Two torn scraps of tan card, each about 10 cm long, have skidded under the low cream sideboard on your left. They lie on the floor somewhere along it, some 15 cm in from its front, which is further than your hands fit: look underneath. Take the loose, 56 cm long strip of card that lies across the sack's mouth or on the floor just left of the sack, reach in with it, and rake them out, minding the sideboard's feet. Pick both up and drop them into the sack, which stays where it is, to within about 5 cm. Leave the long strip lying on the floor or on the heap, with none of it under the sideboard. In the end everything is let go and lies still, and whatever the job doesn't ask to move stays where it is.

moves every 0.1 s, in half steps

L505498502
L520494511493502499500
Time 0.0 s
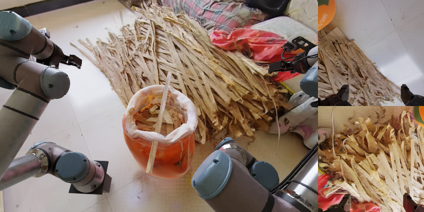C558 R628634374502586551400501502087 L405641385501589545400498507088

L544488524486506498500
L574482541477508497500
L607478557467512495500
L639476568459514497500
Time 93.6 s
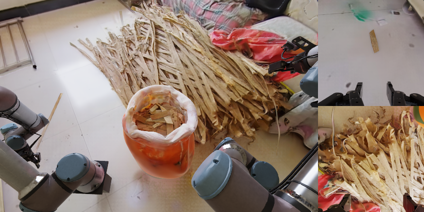C558 R628634374502586551400501502087 L306797308517584449406498466045

L533574313495470494500
L543566324495472494500
L547562333495474494500
L545552354496476495500
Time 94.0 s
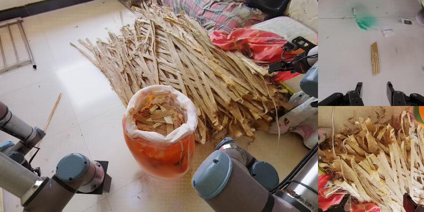C558 R628634374502586551400501502087 L310805287525583450411499455045

L537540389497482497500
L526524427497488497500
L515514456499494498500
L508506474
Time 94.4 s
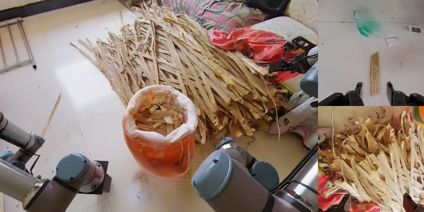C558 R628634374502586551400501502087 L314809277528582450413500450045

L504502485
L501500488
L500498491
L499498494
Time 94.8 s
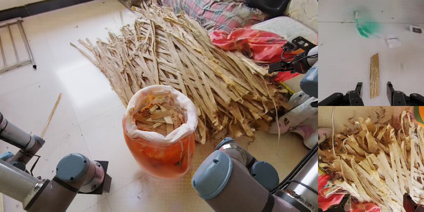C558 R628634374502586551400501502087 L314810276528582451413500450045

L499498494
L499498494
L499498494
L499498494
L499498494
L498498496
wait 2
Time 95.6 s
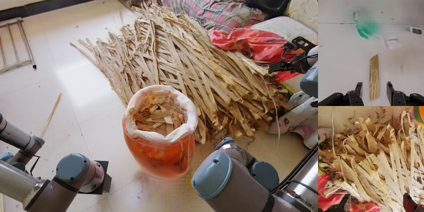C558 R628634374502586551400502502087 L315810275529582450413500450045

hold
L496498502
L496498502
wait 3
L500500500500500500486
L500502500500500500486
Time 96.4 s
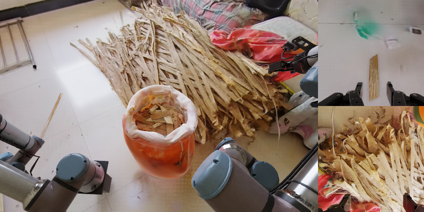C558 R628634374502586551400502502087 L314809275529582450413500450045

L501504497500500500486
L503504497
L504506494500500500492
L506506493
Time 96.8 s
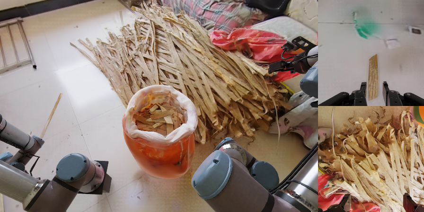C558 R628634374502586551400502502087 L314809275529582451413500450031

L507508492
L509508491
L509508491
L509508491
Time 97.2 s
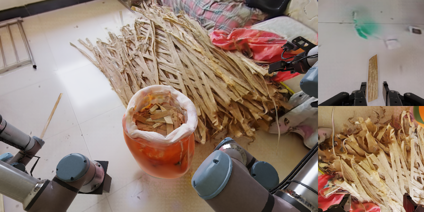C558 R628634374502586551400502502087 L314810274528582451413500450031

L507508492
L507508492
L507508492
L509508491
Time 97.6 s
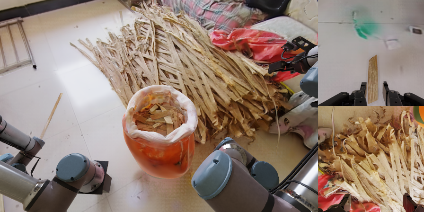C558 R628634374502586551400502502087 L314811274528582451413500450031

L507506492
L508506494
L508506494
L507506492
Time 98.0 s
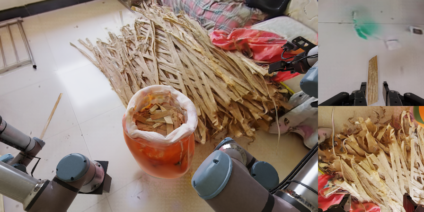C558 R628634374502586551400502502087 L315811273528582451413500450031

L509506491
L509508491499502498500
L509508491
L509508491
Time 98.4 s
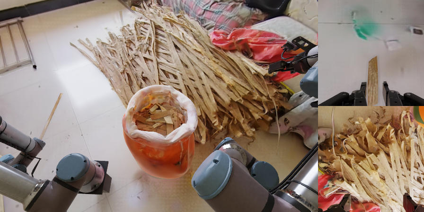C558 R628634374502586551400502502087 L315812272528582450413500450031

L509508491
L509508491
L509508491
L509508491
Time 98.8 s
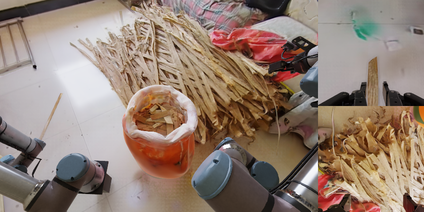C558 R628634374502586551400502502087 L316812272528582450413500451031

L509508491
L507506492
L507506492
L508506494
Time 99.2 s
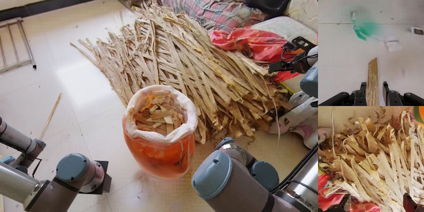C558 R628634374502586551400502502087 L316813271528582450413500451031

L508506494
L508506494
L507508492
L509508491500502500500
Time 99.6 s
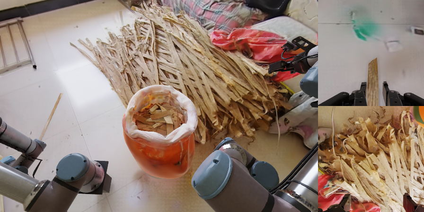C558 R628634374502586551400502502087 L316813270528582450413500451031

L509508491
L509508491
L509508491
L508508494
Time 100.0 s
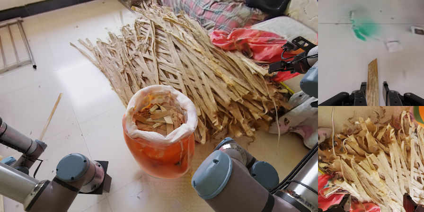C558 R628634374502586551400502502087 L317814270528582450413500451031

L506508495
L507510497
L505510498
L505508498
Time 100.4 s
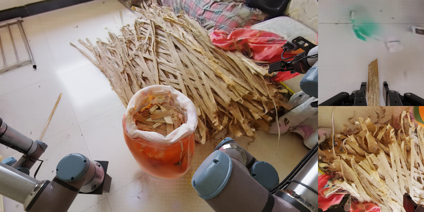C558 R628634374502586551400502502087 L317814269528582450413500451031

L504508498
L504508498
L504508498
L504510498
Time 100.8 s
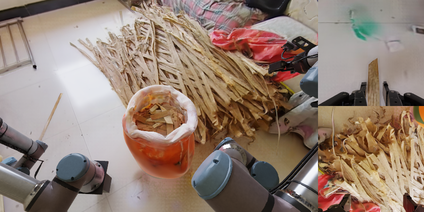C558 R628634374502586551400502502087 L317815269528582450413500451031

L504508498
L504506498
L504504498
L502504499
L502504499
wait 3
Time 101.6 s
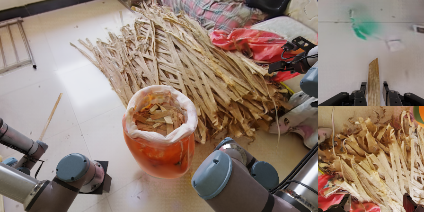C558 R628634374502586551400502502087 L318816269528582450413500451031

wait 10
L500498500
L501498502
L499498503
L498498505
L496498506
L496498506
L496498506
L498498505
L498498505
L500498504
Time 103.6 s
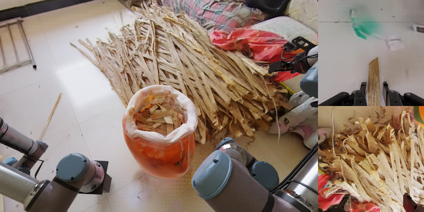C558 R628634374502586551400502502087 L317816270528582450413500451031

hold
hold
hold
hold
hold
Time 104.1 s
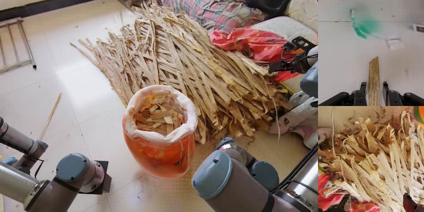C558 R628634374502586551400502502087 L317816270528582450413500451031

L499500498500500500470
L499500498500500500470
L499500498500500500470
hold
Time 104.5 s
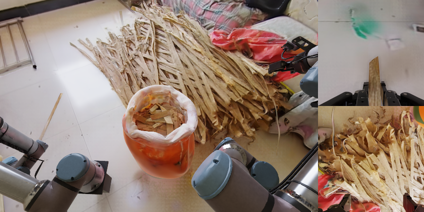C558 R628634374502586551400502502087 L317816270528582450413500451022

L499500498500500500478
L499500498500500500480
L499500498500500500480
L500500500500500500480
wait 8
L506460513
L513420525500502500490
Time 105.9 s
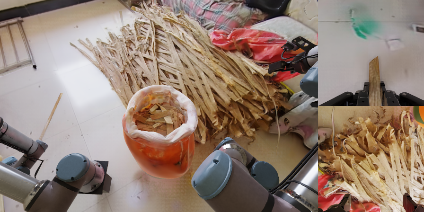C558 R628634374502586551400502502087 L317815270528582450413500451021

L531392554503506501490
L547378580504508500490
L559376601505510502490
L568376614507510501490
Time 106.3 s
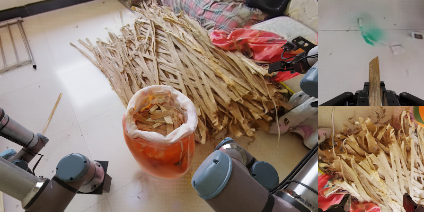C558 R628634374502586551400502502087 L321801279526583450411500454021

L554406590504508500490
L556406593504508500490
L557406597504508500490
L564396607507510501490
